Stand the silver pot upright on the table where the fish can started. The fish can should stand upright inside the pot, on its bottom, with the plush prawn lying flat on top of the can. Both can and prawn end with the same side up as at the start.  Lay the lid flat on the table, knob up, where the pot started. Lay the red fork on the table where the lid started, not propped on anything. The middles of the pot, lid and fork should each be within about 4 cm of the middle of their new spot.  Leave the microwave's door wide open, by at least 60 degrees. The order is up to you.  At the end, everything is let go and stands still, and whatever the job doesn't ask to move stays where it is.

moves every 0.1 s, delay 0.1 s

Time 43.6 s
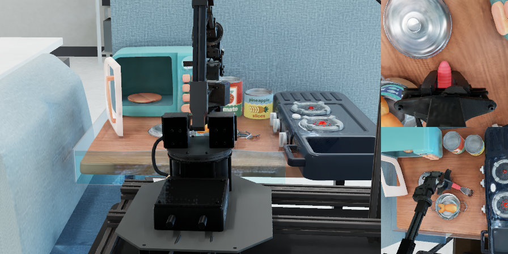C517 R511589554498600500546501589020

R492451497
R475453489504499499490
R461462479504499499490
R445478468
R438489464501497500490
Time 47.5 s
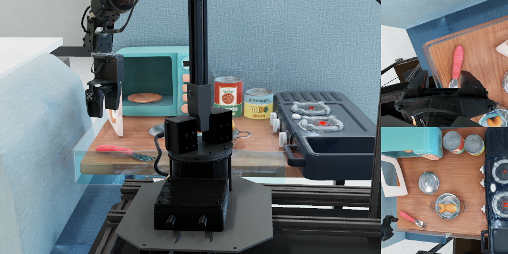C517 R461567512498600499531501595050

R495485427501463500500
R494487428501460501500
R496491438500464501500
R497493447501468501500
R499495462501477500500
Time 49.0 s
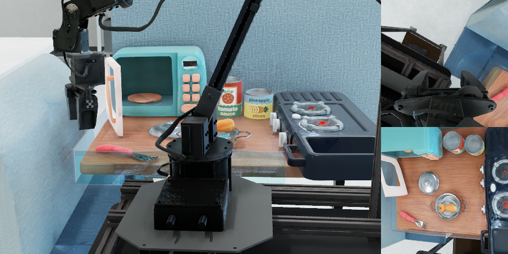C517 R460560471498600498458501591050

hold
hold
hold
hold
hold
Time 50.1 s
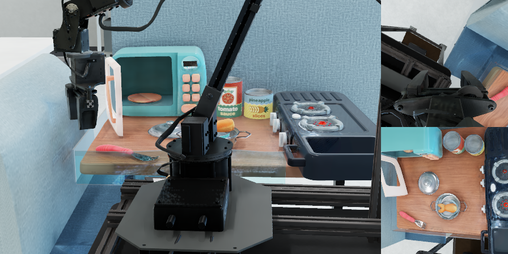C517 R460560471498600498458501591050

done
